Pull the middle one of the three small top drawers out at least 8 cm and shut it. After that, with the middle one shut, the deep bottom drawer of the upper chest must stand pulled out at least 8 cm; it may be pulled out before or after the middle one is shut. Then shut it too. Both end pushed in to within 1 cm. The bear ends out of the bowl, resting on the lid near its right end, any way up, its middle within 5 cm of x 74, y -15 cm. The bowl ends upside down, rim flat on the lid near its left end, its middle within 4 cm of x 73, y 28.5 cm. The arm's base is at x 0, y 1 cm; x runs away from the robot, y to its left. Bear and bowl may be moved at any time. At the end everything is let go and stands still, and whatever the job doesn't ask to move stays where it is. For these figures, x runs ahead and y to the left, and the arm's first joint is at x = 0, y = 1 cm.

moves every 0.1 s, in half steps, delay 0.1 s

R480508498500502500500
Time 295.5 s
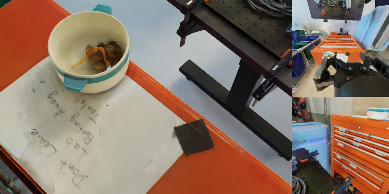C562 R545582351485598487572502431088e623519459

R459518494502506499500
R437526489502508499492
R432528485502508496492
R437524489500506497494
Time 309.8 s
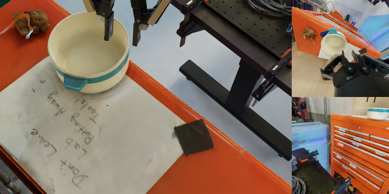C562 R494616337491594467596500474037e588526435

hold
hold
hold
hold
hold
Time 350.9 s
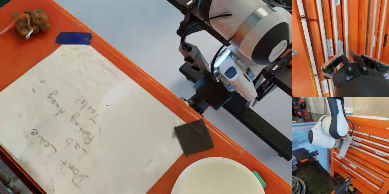C562 R510697331428540444532591525027e581558394

R488508492e512514486
R491508489
R493508491
R492504499
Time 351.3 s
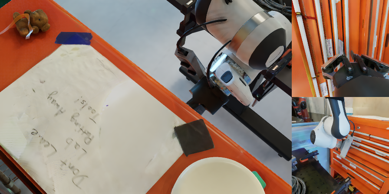C562 R508698329428540443532591525027e582560392

R496502501
R499500498500500500473
R500500497500500500473
R502500499500500500476
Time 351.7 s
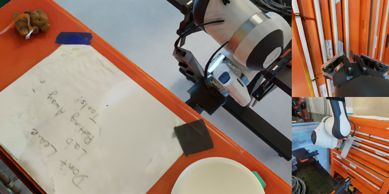C562 R507699329428540444532591525020e582561392

R500502500500500500485
R500502500500500500485
R500502500500500500485
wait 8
R510502510
R519502521
R537500540
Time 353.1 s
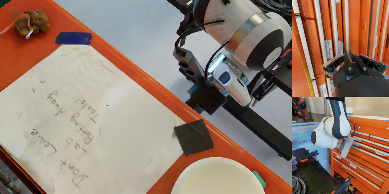C562 R507699329428540443531592525015e582561392

R549500553
R552500556
R544500549e530482499
R531500536e529488495
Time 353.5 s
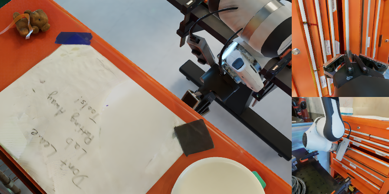C562 R515699338428540443531592525015e585557392

R525500529
R523500525
R521500524
R517498522
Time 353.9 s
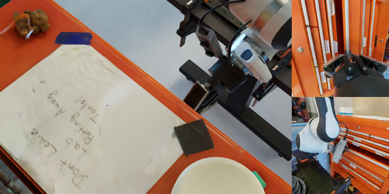C562 R520699342428540443531592525015e588556392

R515498519
R514498517e525496493
R514498517e528496490
R515498519
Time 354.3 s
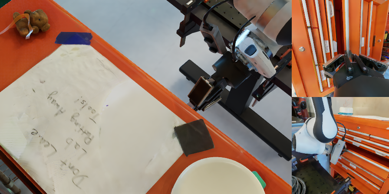C562 R522699345428540443531592525015e590555392

R511498514
R506498508
R502498506
R502498506
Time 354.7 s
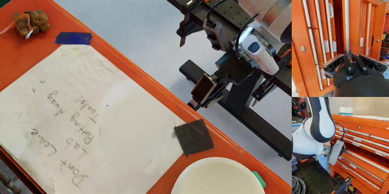C562 R524699346428540443531592525015e592555391

R502498506
R502498506
R501498504
hold
hold
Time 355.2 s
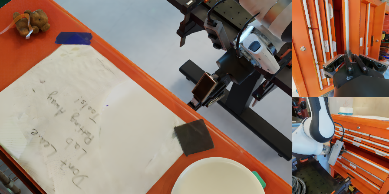C562 R524699347428540443532591525015e592555391

hold
R487498487
R474498474
R454498452
R441498439
R457498455
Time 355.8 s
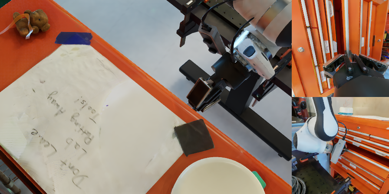C562 R520699342428541444533591525015e591556391

R467500465e503518488
R473498473e507516487
R468500466
R472500471
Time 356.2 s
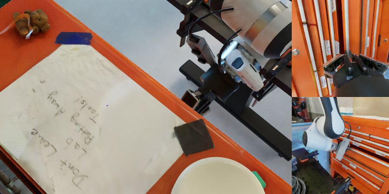C562 R514699336428541444532591525015e590559389

R480500478
R484500482
R484500482
R482500481
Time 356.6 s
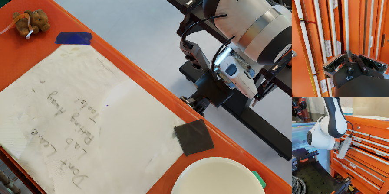C562 R511699333428541444532591525015e590560388

R485500484e510512490
R486500486e511512488
R486500486
R486500486
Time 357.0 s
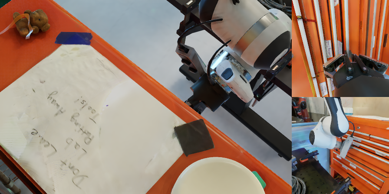C562 R509699330428541444532591525015e590562387

R486500486
R488500489
R491500492
R495500494498500501514
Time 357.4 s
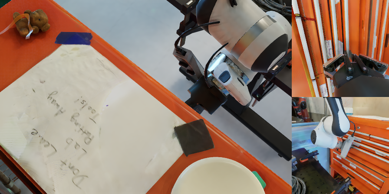C562 R507699329428541444532591525015e590562387

R495500494498500501514
R495500494498500501514
R502504499501500502505
R502500496
